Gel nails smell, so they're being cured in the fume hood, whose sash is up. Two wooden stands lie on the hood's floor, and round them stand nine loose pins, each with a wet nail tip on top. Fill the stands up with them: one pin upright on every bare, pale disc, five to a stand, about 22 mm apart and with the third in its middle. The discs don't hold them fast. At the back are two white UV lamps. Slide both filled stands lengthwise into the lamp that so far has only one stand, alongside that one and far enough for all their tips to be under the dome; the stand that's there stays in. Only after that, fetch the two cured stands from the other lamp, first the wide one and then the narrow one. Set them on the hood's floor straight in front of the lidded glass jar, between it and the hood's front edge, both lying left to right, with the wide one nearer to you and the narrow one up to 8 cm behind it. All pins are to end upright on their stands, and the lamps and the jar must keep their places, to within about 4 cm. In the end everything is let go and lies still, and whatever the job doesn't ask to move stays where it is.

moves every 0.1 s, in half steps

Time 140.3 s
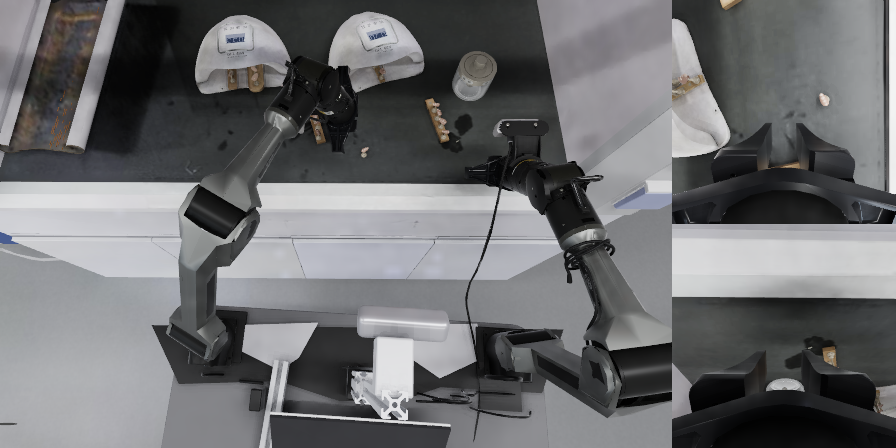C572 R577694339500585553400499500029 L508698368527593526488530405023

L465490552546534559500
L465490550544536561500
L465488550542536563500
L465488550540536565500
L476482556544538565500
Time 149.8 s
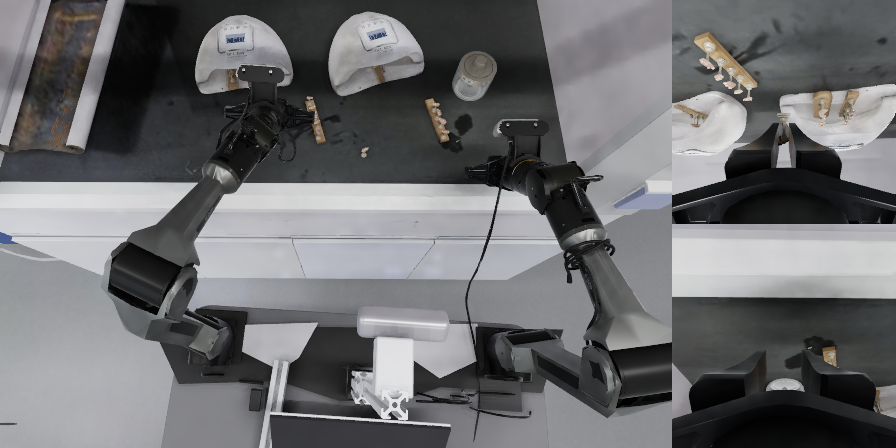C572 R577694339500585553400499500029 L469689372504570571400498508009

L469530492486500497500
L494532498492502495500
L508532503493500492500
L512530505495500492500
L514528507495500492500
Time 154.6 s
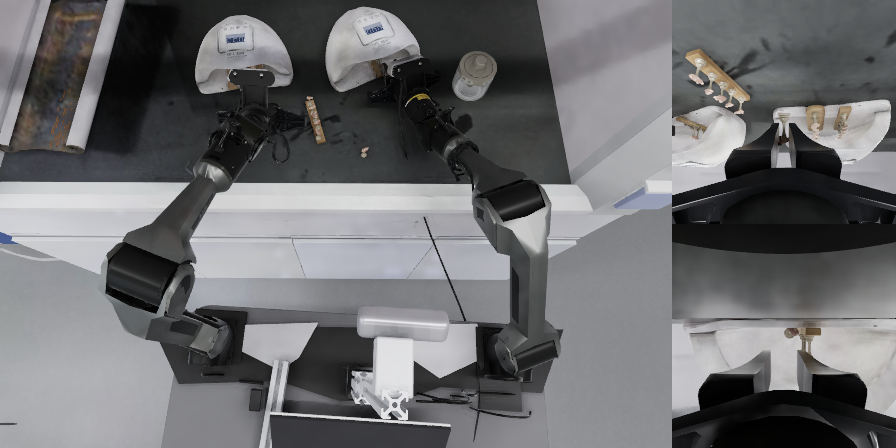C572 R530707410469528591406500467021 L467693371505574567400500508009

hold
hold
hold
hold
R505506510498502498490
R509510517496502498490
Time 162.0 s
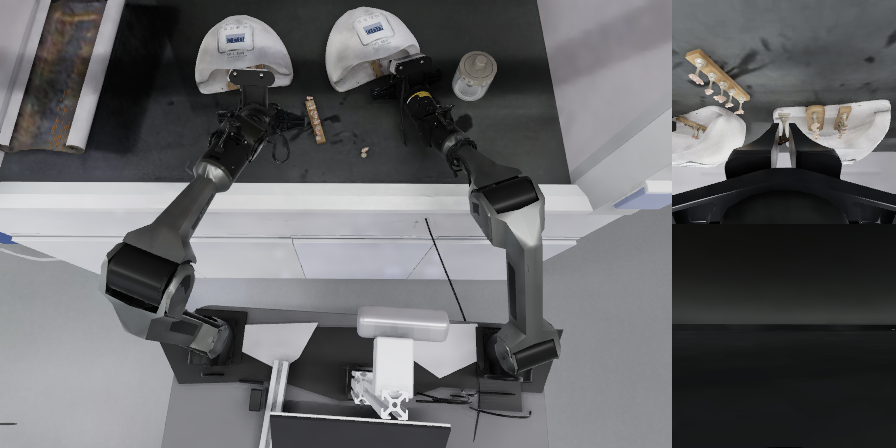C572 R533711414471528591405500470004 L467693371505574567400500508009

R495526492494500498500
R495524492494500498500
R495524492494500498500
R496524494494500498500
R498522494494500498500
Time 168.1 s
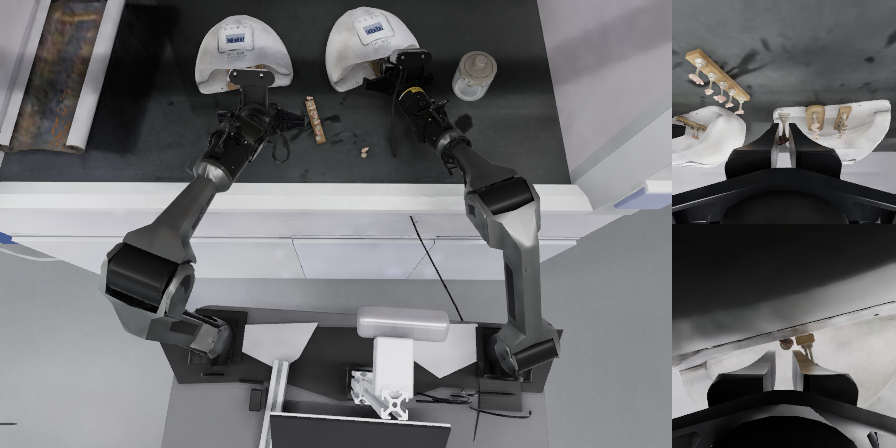C572 R528709414469530590406476475014 L467693371505574567400500508009

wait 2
R498500504
R497502508
R495502512
R493506516
R495514510
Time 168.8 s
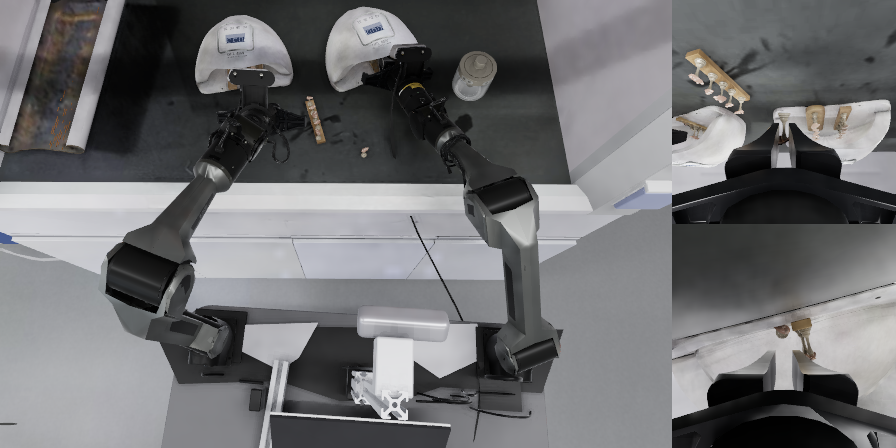C572 R527707416468528591406476475014 L467693371505574567400500508009

R498520506494500496500
R500522502494500496500
R500520502
R500518502
R500518502
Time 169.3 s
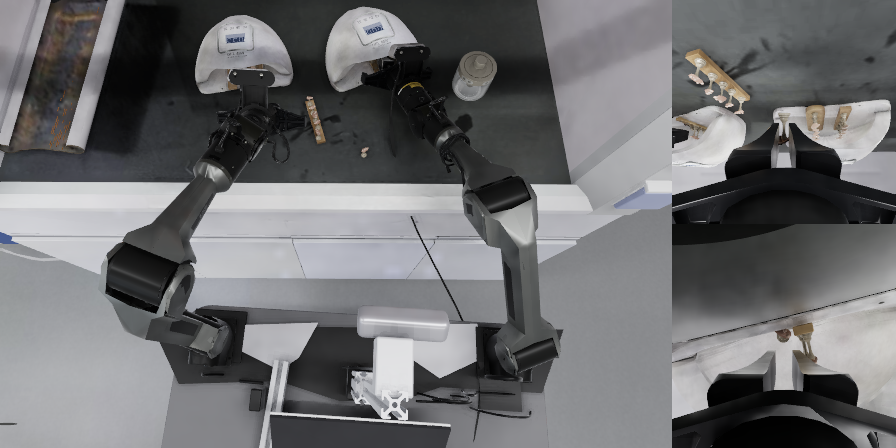C572 R527708417469529590406477475014 L467693371505574567400500508009

R500516500
R500510500
hold
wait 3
R498500502
R496500504
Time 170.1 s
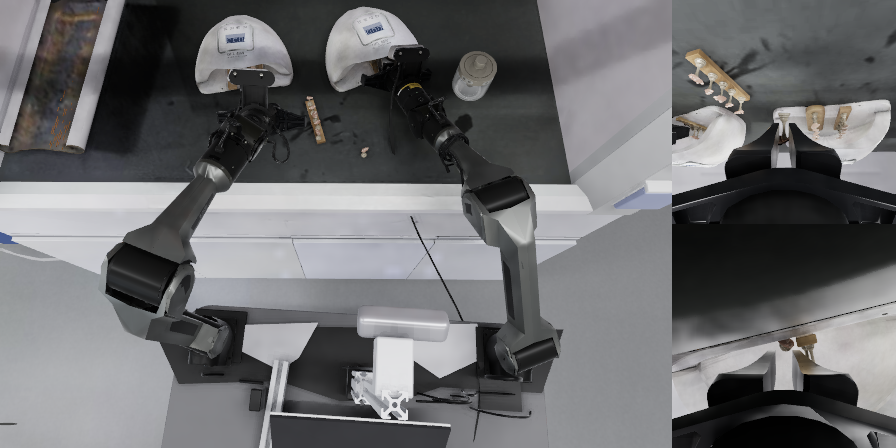C572 R527709417469531590406477475014 L467693371505574567400500508009

R496500506
R496502506
R496502504
R498504502
hold
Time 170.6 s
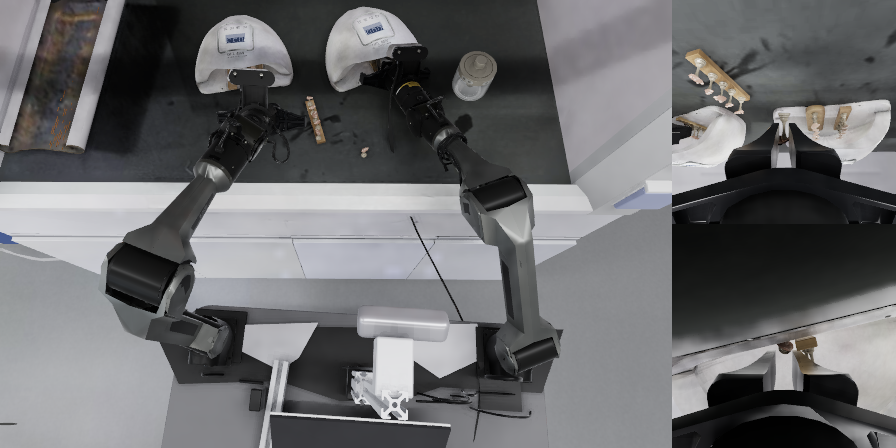C572 R527710418469531590406477475014 L467693371505574567400500508009

hold
hold
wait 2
R498498500500498500496
hold
hold
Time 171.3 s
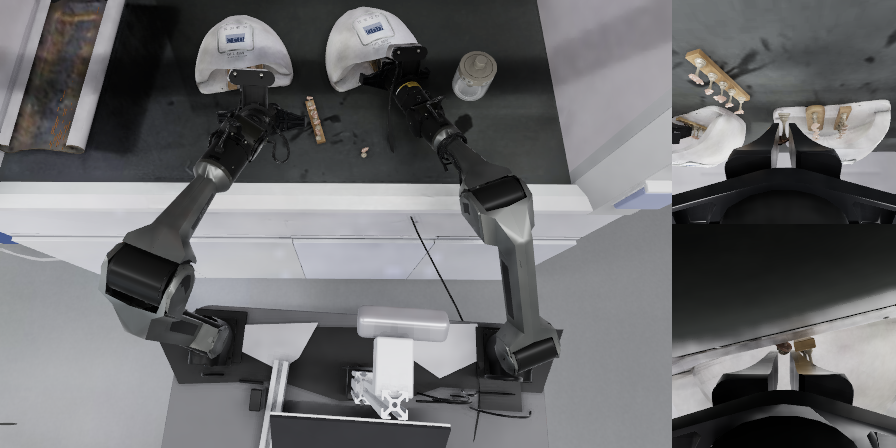C572 R526710418468531590406477475009 L467693371505574567400500508009

hold
hold
hold
hold
hold
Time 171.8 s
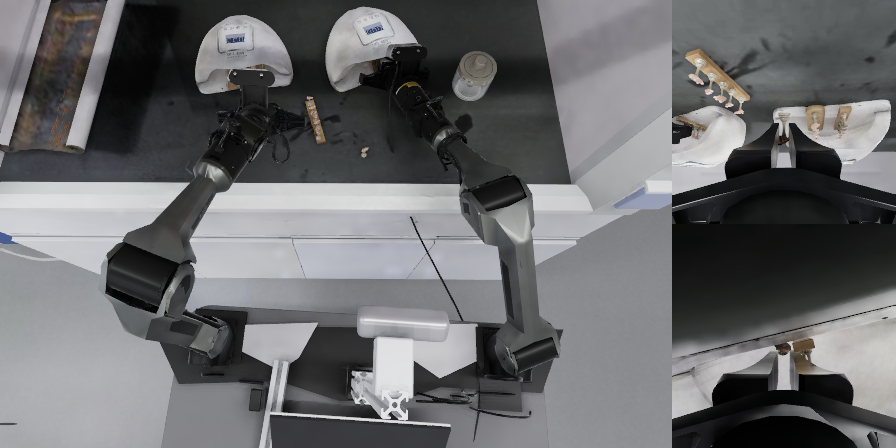C572 R526710418468531590406477475009 L467693371505574567400500508009

hold
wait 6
R506496498
R510492493
R515492481502502496500
R522490472504502494500
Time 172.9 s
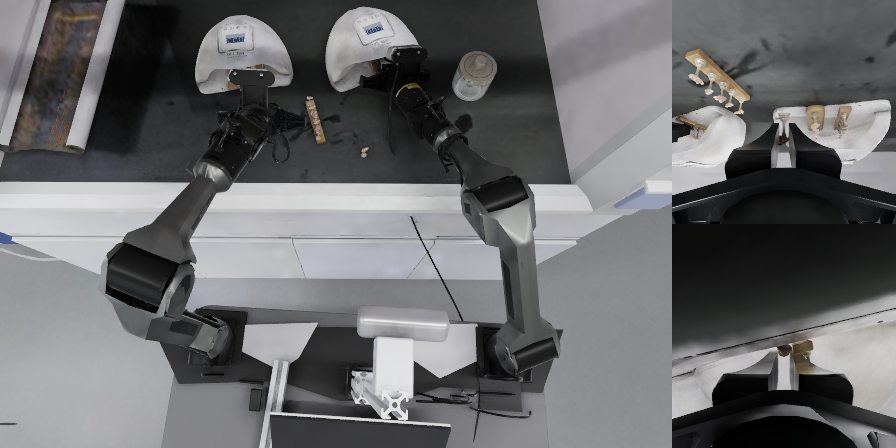C572 R527710416468532589406478474009 L467693371505574567400500508009

R526486462507500487500
R523484456509496485500
R525480450511494481500
R525476446513494479500
R523464448511496483500
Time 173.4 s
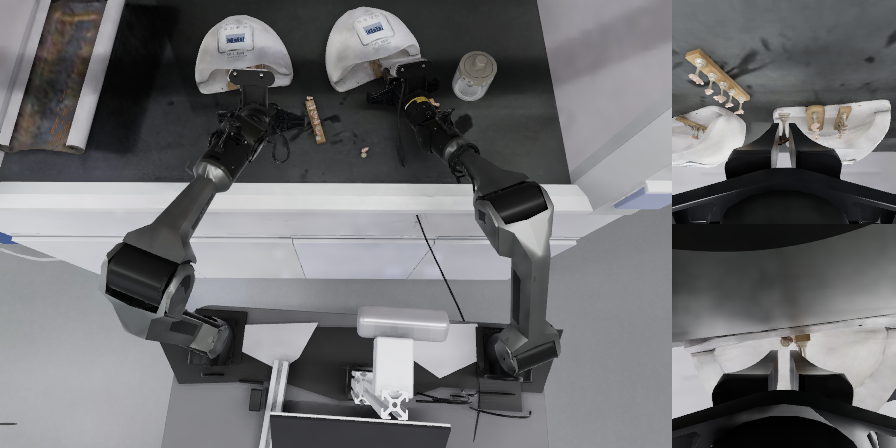C572 R530708406468533589405490470009 L467693371505574567400500508009

R519454451507498489500
R515450457502500496500
R511454461
R508476473
R507500486
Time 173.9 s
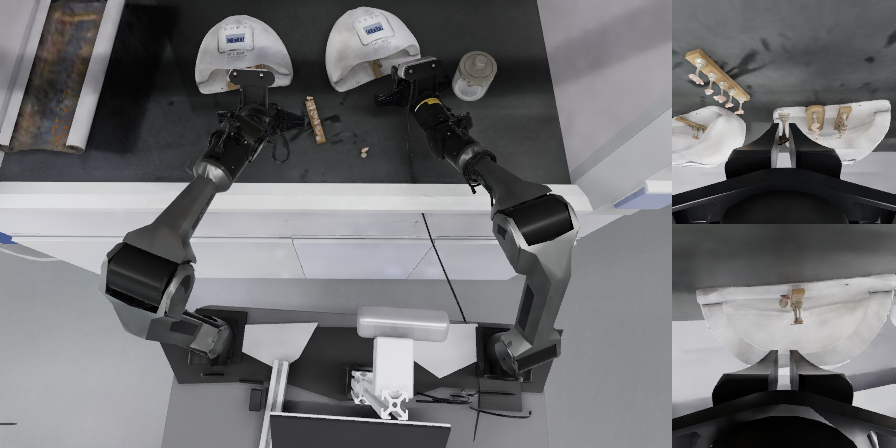C572 R533697399468530590405494469009 L467693371505574567400500508009

R503514492
R504520494
R504518496
R504516496
R502512498
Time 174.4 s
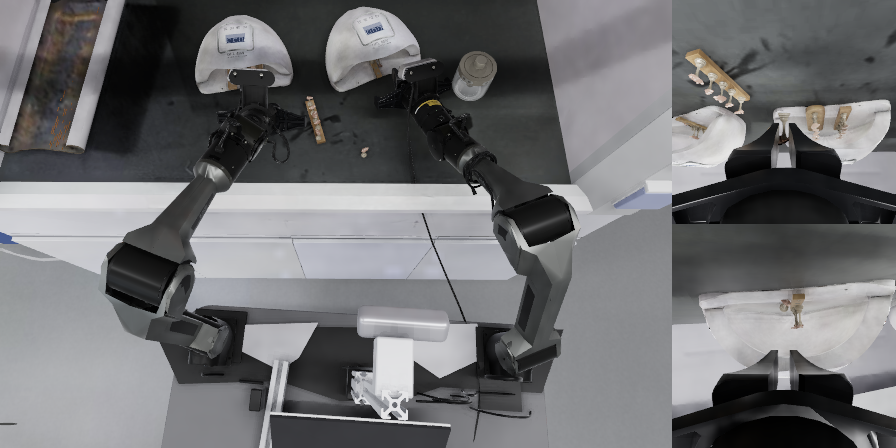C572 R533698398469532590405494469009 L467693371505574567400500508009

R502508498
R500504500
hold
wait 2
R499514512500500500506
R496528524502500500506
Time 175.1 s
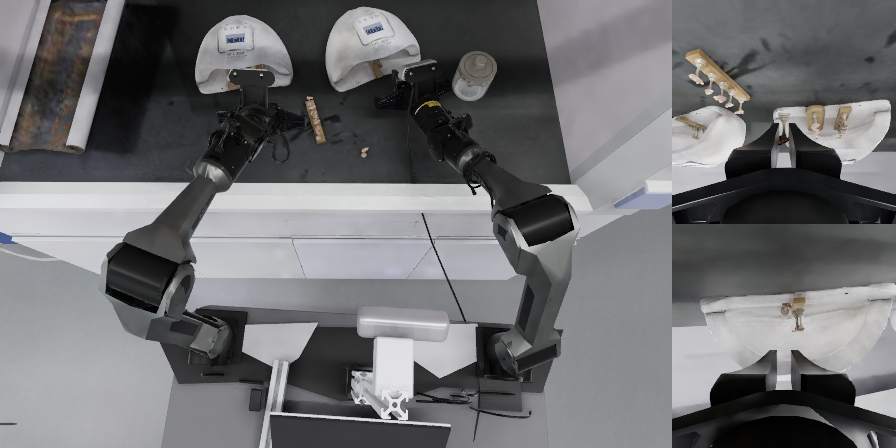C572 R533700399469532589405493469013 L467693371505574567400500508009

R494536536
R493536541504500504500
R491520539505502510500
R490508537503504514500
R492498537501504518500
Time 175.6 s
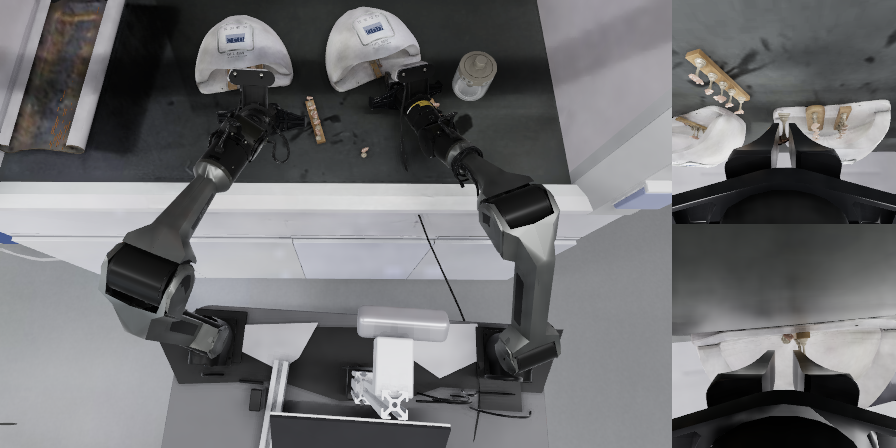C572 R531708405469533589405490470014 L467693371505574567400500508009

R492494535499506520500
R492498535499506518500
R492500533497504514500
R490500533497504512500
R490496531499504512500
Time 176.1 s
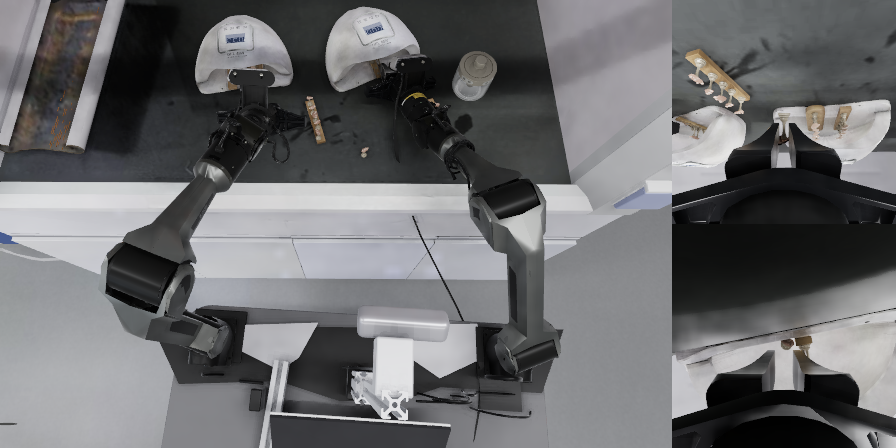C572 R529710410469532590405481474014 L467693371505574567400500508009

R490494529501502508500
R490492527500500506500
R491490523
R491490521
R495490512
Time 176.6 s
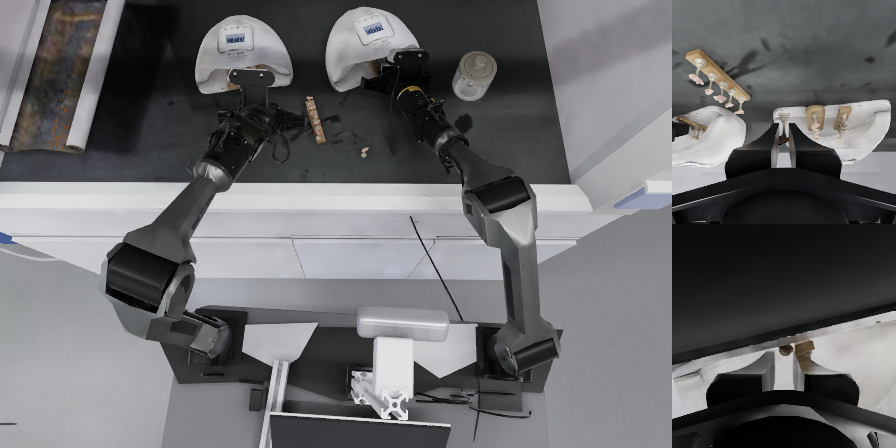C572 R527710416468531590406476475014 L467693371505574567400500508009

R497488508
R498490504
R500490502
R500490502
R500490502
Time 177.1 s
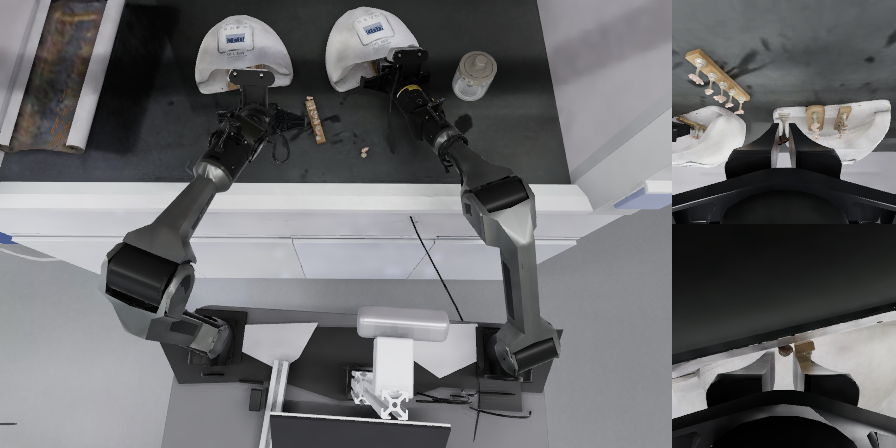C572 R527710416468531590406477475014 L467693371505574567400500508009

R500490502
R500490502
R500492502
R502492502
R502494500
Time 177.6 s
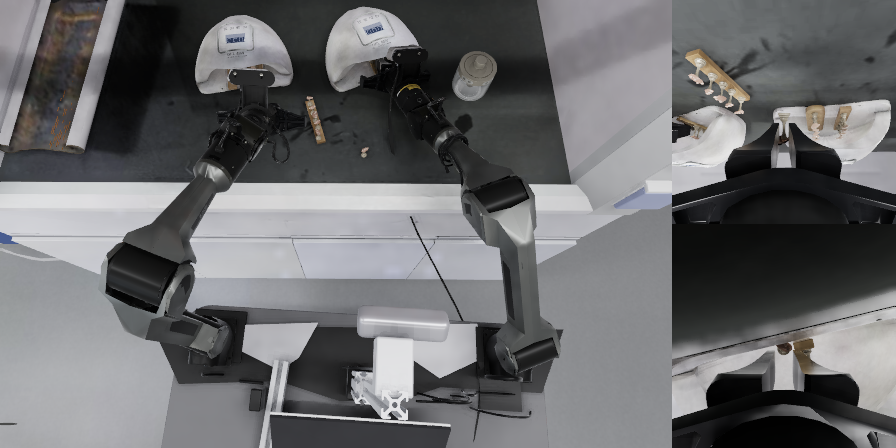C572 R526710416468531589406477475014 L467693371505574567400500508009

R502496500
R502496500
R500496500
R502496500
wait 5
R502496502
R504496502
R506496502
R508498503500502500500
R506498504
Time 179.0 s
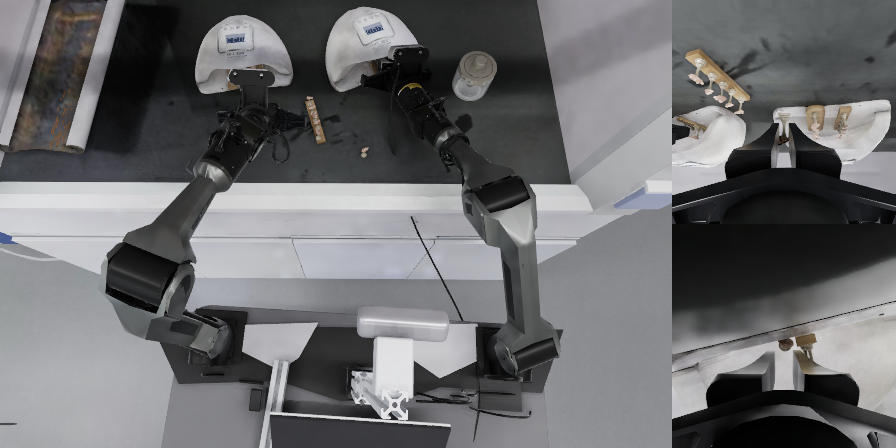C572 R527709416468531590406477474014 L467693371505574567400500508009

R504500502
hold
hold
hold
R500500502
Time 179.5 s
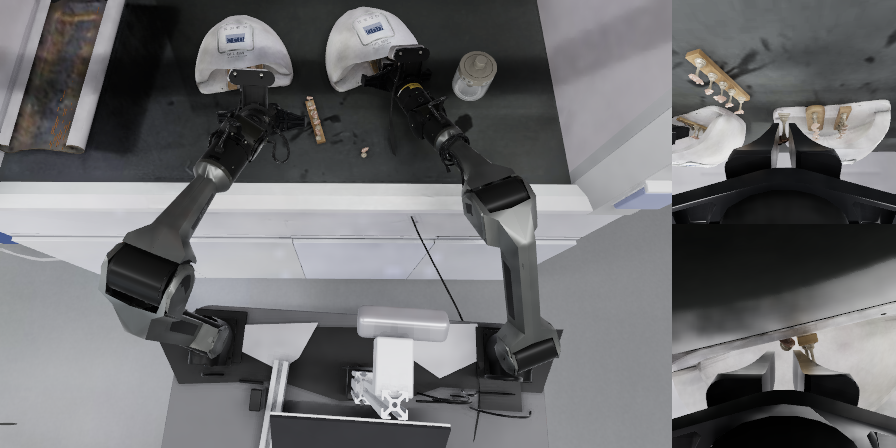C572 R527709416469531590406477475014 L467693371505574567400500508009

R498500504
R496500506
R495502508
R496510506
R496518504
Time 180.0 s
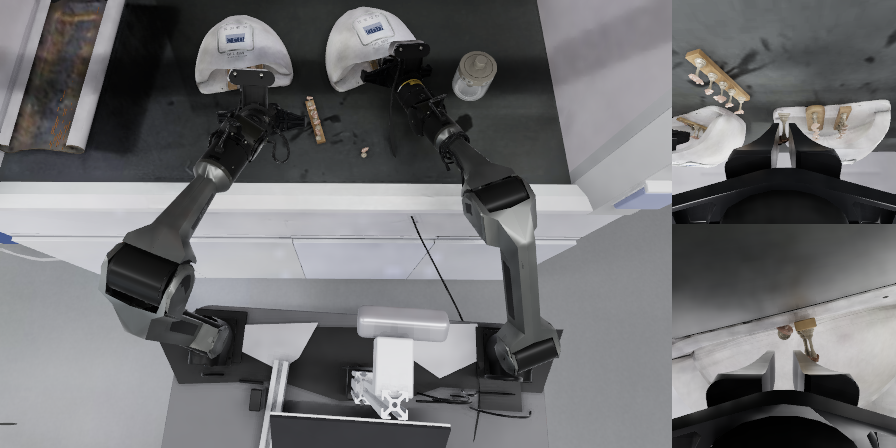C572 R527707418469529590406477475014 L467693371505574567400500508009

R496524502
R498524500
R498520500
R498518500
R496518500
R496518500
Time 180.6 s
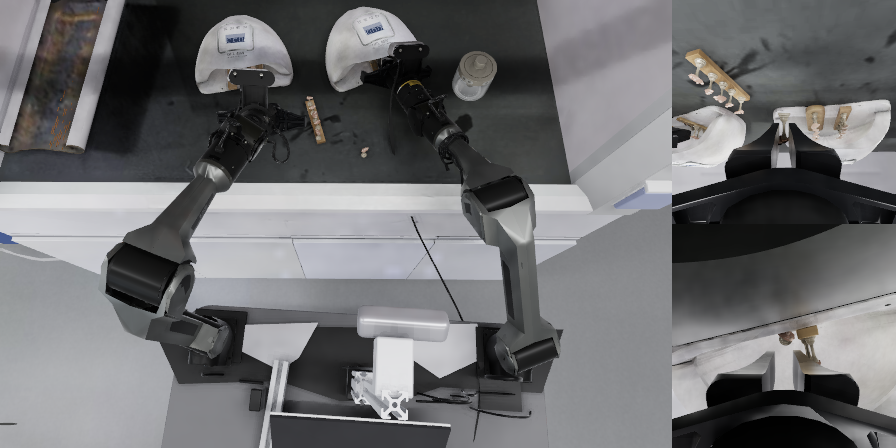C572 R527708418469530590406477475014 L467693371505574567400500508009

R498516500
R496512500
R496506500
hold
hold
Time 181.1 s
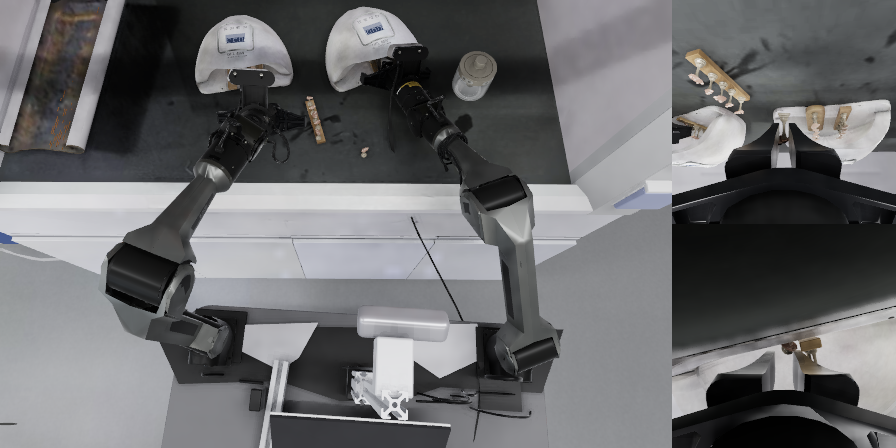C572 R527710418469531590406477475014 L467693371505574567400500508009

hold
R496500498
R494500496
R494502496
R496502498
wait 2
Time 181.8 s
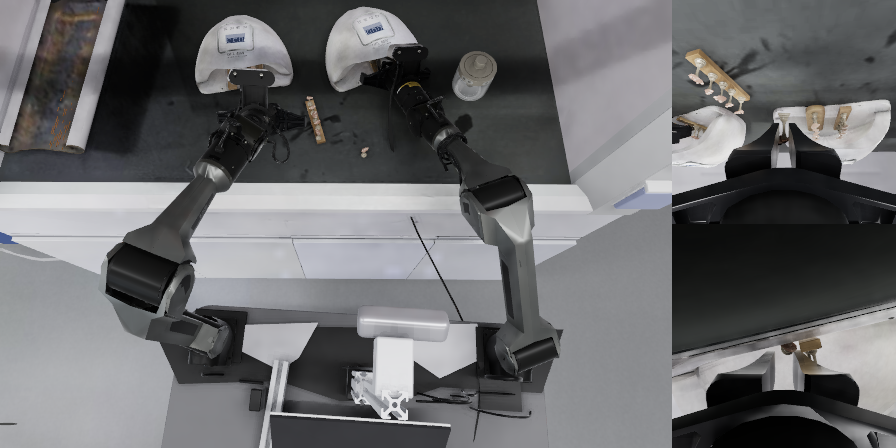C572 R527710418469531590406477476014 L467693371505574567400500508009

hold
hold
R498500498500498500486
R500500498500498500486
hold
hold
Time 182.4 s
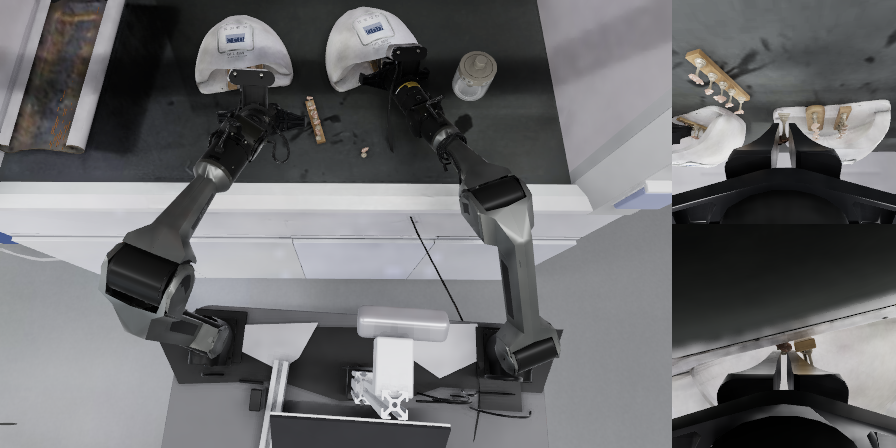C572 R526710418468530590406477475005 L467693371505574567400500508009

hold
hold
hold
hold
hold
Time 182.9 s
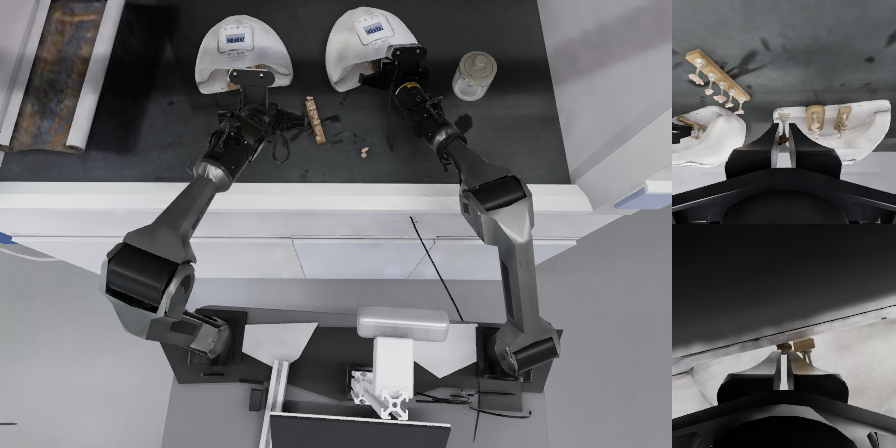C572 R526710418468530590406477474005 L467693371505574567400500508009

hold
R502498500
R504494498
R505492492502500498497
R509490489502500494497
R511490485503498492497
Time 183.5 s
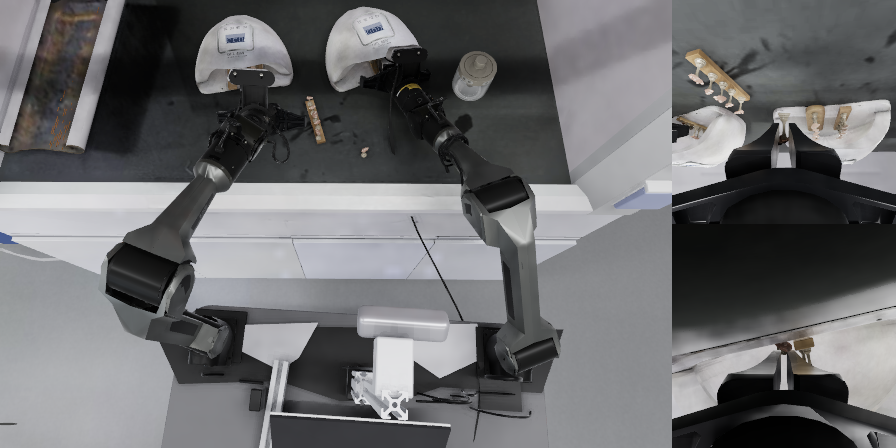C572 R527710416468531589406479474005 L467693371505574567400500508009

R513490483505498492497
R513488481505498490497
R515486481507498487497
R517486481507498487497
R519484481509500489497
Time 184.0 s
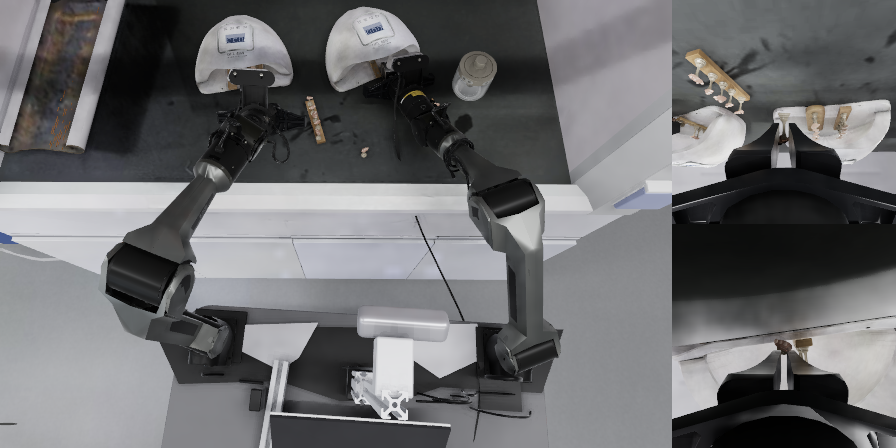C572 R528710410468533589405487471005 L467693371505574567400500508009

R519484481509500489497
R519482483509500489497
R513482491508500493497
R510482501506500498497
R508484505506502502497
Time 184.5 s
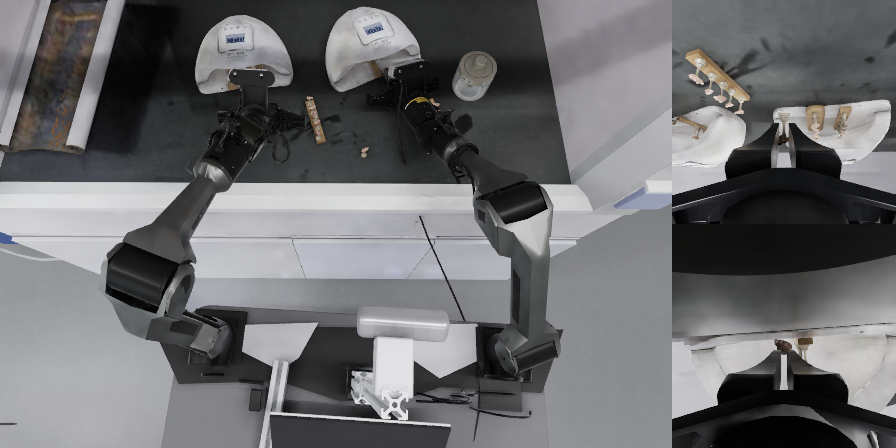C572 R530709407469533589405493469005 L467693371505574567400500508009

R509484507506502502497
R507484508506502502497
R507484508
R505486508
R502488506
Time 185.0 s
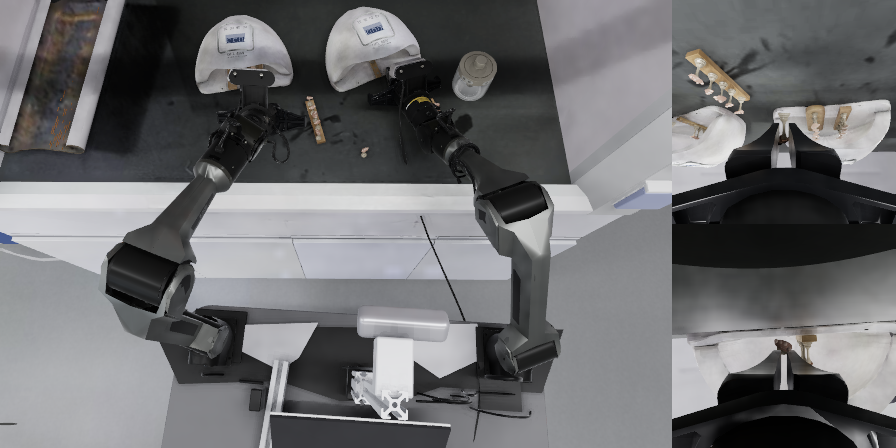C572 R531709407469532590405494469005 L467693371505574567400500508009

R500490504
R500492502
R500494502
R500496502
hold
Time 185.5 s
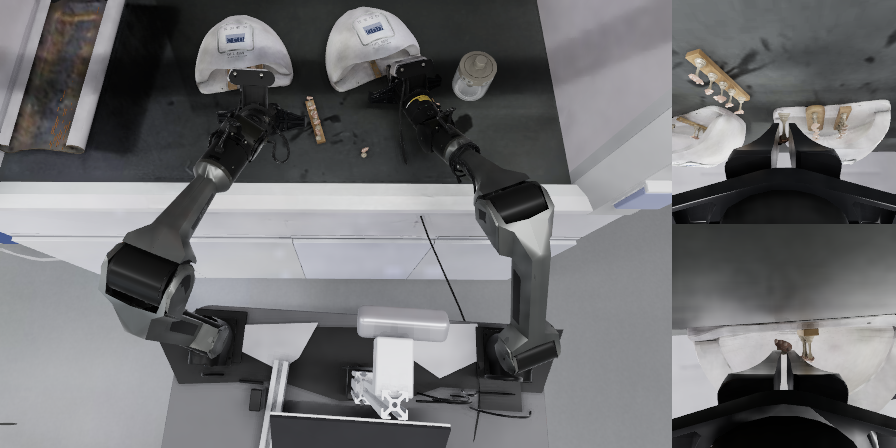C572 R531707408469531590405494470005 L467693371505574567400500508009

hold
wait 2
R503492482
R506482466
R506472443494498502497
R508468433490498503497
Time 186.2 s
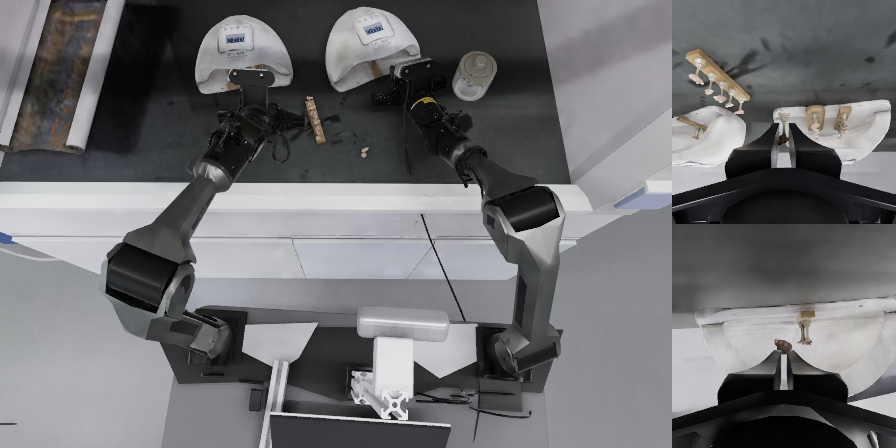C572 R533702403469530590405493470005 L467693371505574567400500508009

R508476435479502511497
R508490439469506516497
R509512455458514527497
R512528467450520533497
R510534473444526540497
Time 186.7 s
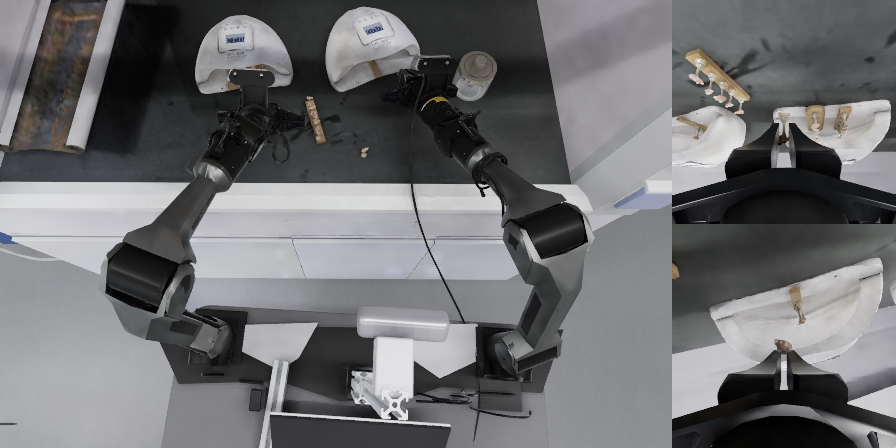C572 R536695394471541586406473482005 L467693371505574567400500508009

R511528477445528544497
R512524475445532544497
R516524475447534544497
R516530469446534540497
R514532467446534538497
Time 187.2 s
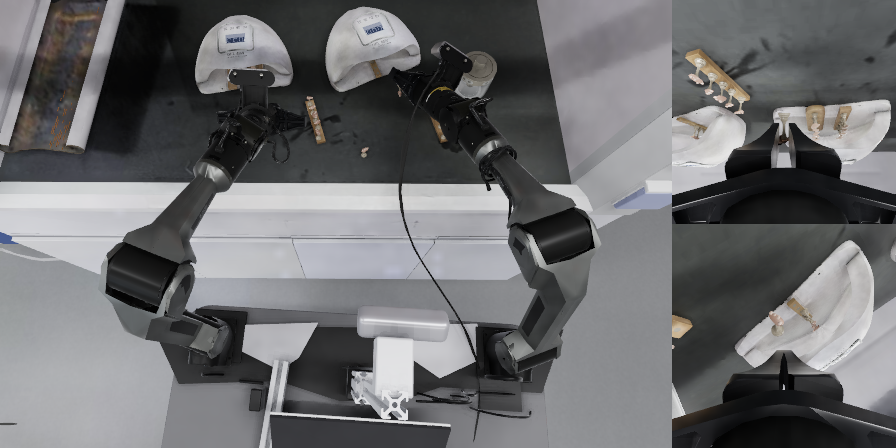C572 R538695390474559577419443516000 L467693371505574567400500508009

R511534461444534538500
R509536457442536538500
R507538453442536538500
R507540449442538536500
R504542446442538534500
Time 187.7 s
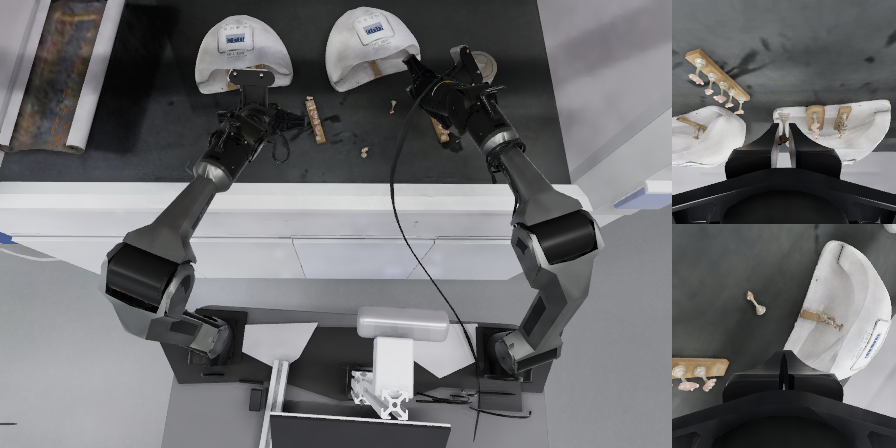C572 R539695384474573563446435553000 L467693371505574567400500508009

R502542442440538534500
R500540438438540532500
R500540434438540530500
R497546428436540528500
R497552424434540526500
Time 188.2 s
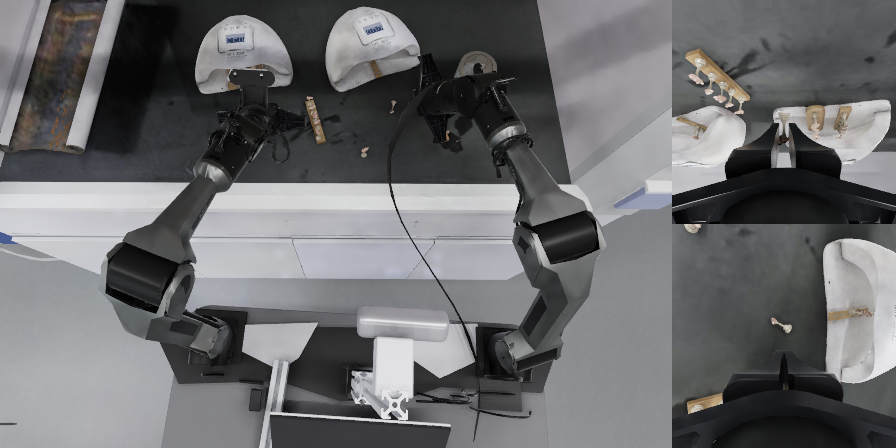C572 R539695376472584547481447583000 L467693371505574567400500508009

R497558420431540525500
R494562416431540525500
R494568414429540521500
R494574410427540519500
R496580414433530514500
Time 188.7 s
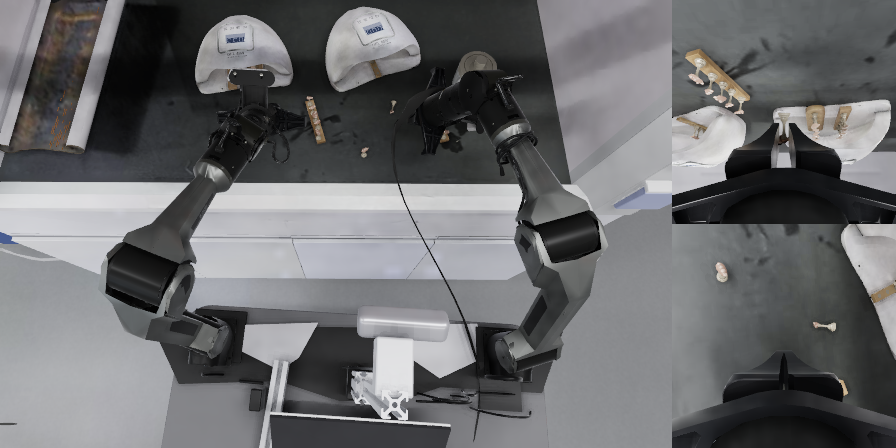C572 R539698366468590530516474595000 L467693371505574567400500508009

R497584418439522510500
R497588426448508503500
R499590430456500499500
R500580440462496497500
R499568448466494496500
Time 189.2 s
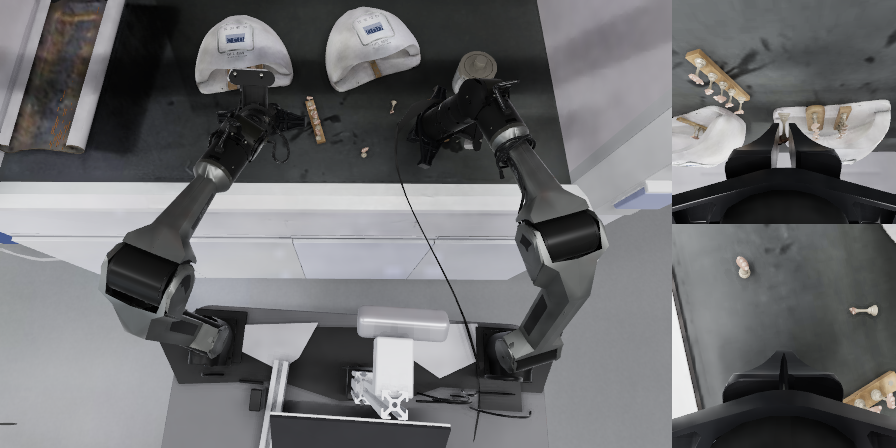C572 R539704361466592521525487596000 L467693371505574567400500508009

R497554454470494498500
R497552456472494498500
R497552456472494498500
R497552456472494498500
R497544458474494498500
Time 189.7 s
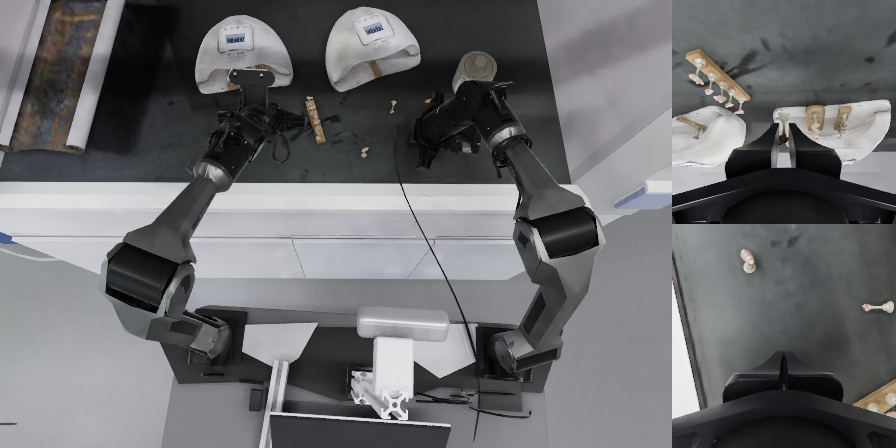C572 R539707359467593517524491597000 L467693371505574567400500508009

R500528464480496497500
R498514476488496499500
R499504486494498500500
R497502492
R500502494
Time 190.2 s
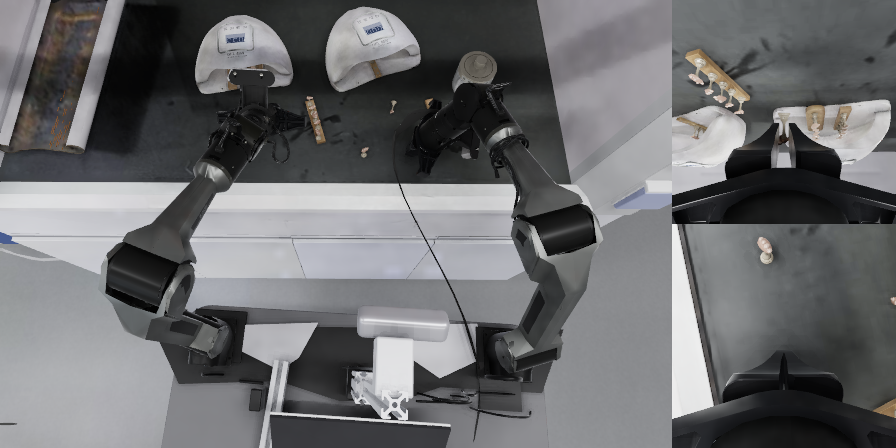C572 R539711356467594509523499597000 L467693371505574567400500508009

hold
hold
hold
hold
R497472512506502502514
R498444526512504503509
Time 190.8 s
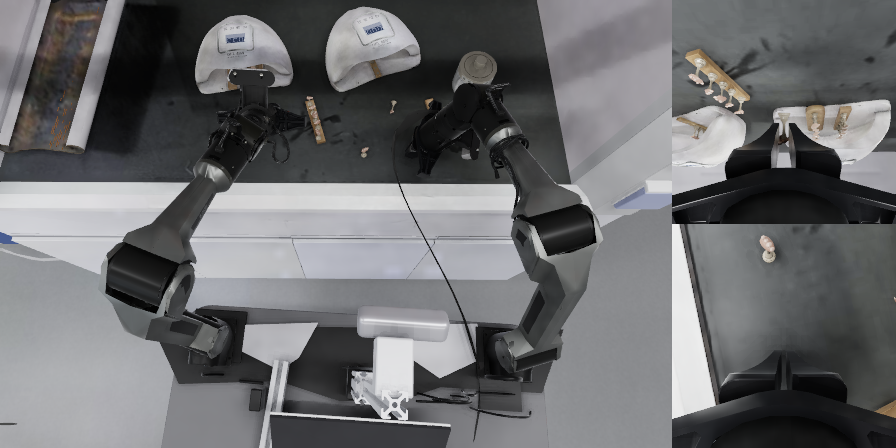C572 R538710356466594509523499597007 L467693371505574567400500508009

R502432532524492498519
R510432531534478494512
R520450523537460486511
R525462518539450479505
R529470516540446475500
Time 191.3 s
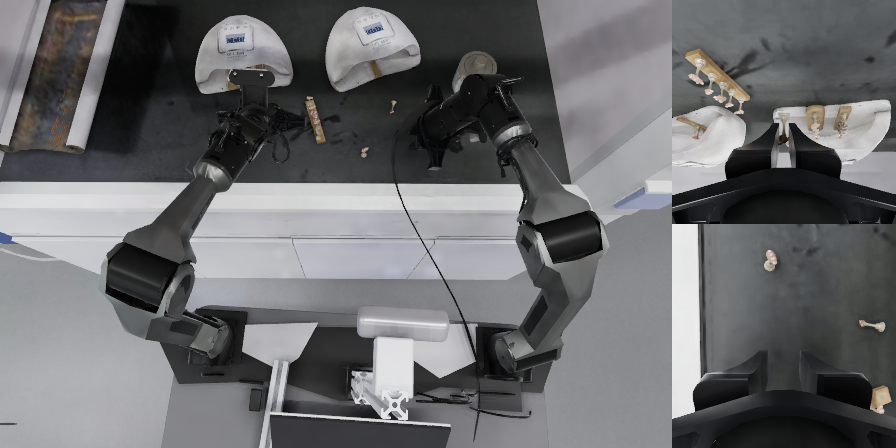C572 R540701358468593517500482598026 L467693371505574567400500508009

R531476516540444475500
R531484518540444473500
R531488520540444473500
R531488520540444471500
R533486520540444471500
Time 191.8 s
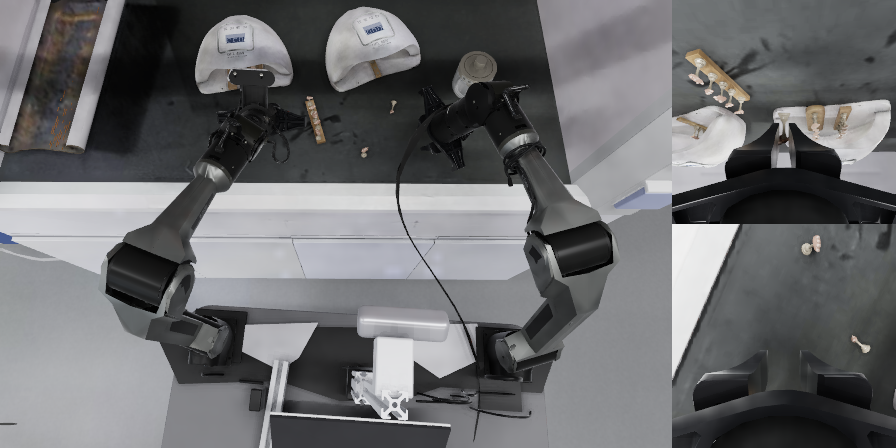C572 R544701357472593523461467586026 L467693371505574567400500508009

R534482522540444469500
R534480522540444469500
R534480522538444467500
R534480522538444467500
R534480524538444465500
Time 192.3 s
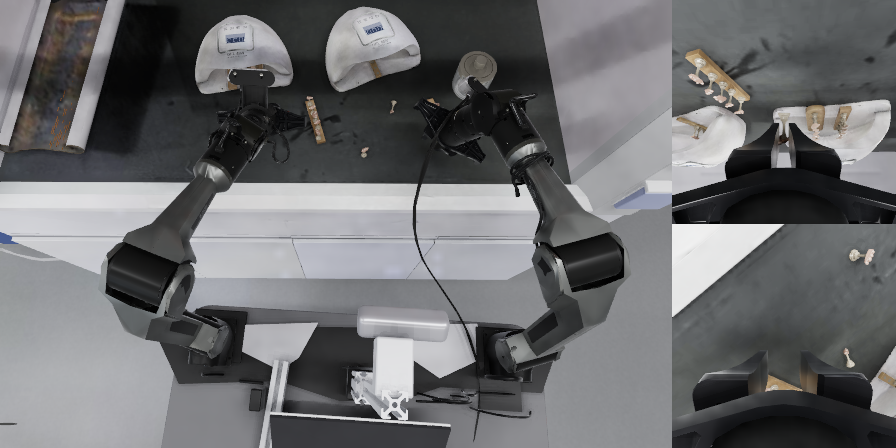C572 R549699357478593530422465552026 L467693371505574567400500508009

R534480524538444465500
R532478524538444463500
R532478524538444463500
R532476524536444464500
R532476524536444462500
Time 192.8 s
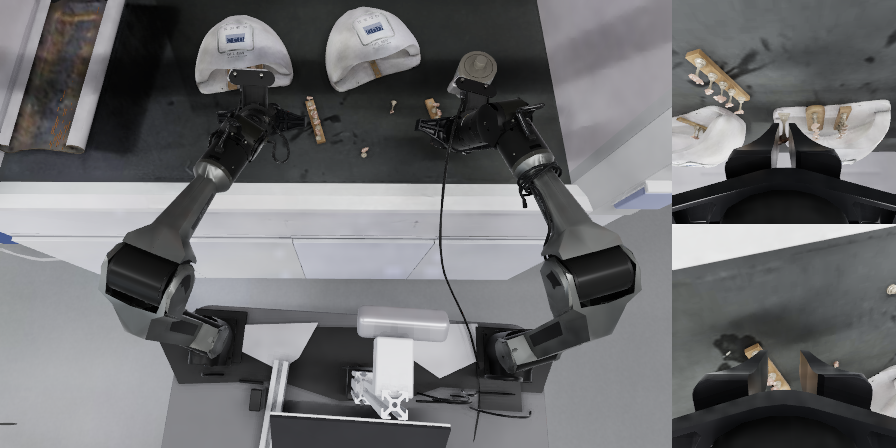C572 R553698356483591537403478509026 L467693371505574567400500508009

R530476524534446462500
R528476524534448464500
R524478524530460470500
R520480527526470476500
R516482527521484487500
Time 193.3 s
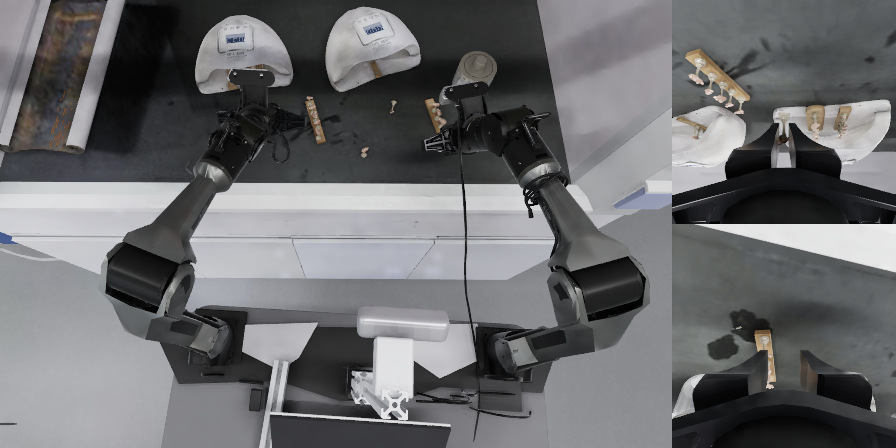C572 R556697355486590542403496477026 L467693371505574567400500508009

R512482527518494493500
R510482527516498497500
R508482530516500497500
R510484529514500497500
R508484530514502497500
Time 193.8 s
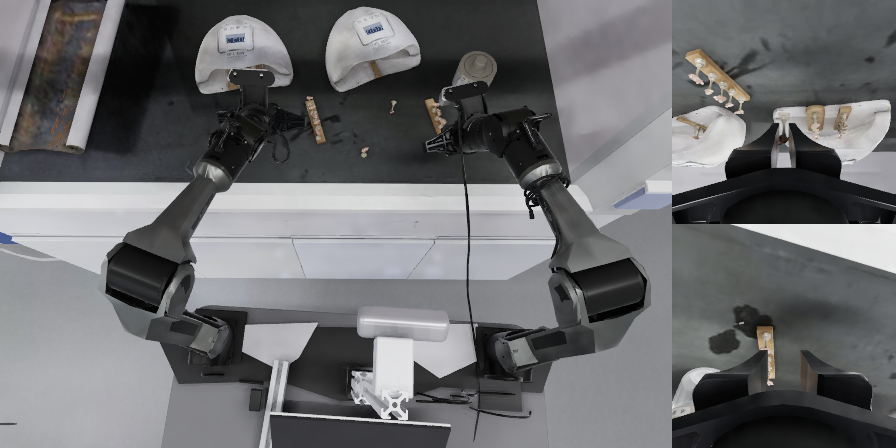C572 R557696356487589544403498474026 L467693371505574567400500508009

R508486524512502499500
R505488518510502499500
R501492512
R500496506
hold
